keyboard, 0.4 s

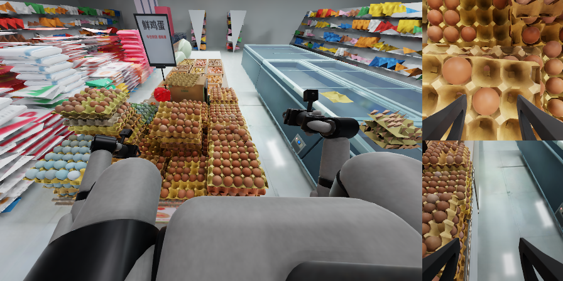R 384 317 482, 8 41 91, 100 0 -8, 60. L -411 512 396, 3 86 51, 100 -1 -5, 51. Base. Camera 738, 0 72 70, 100 -1 0

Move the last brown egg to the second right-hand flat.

L> a7 f19 s6 k1 x1
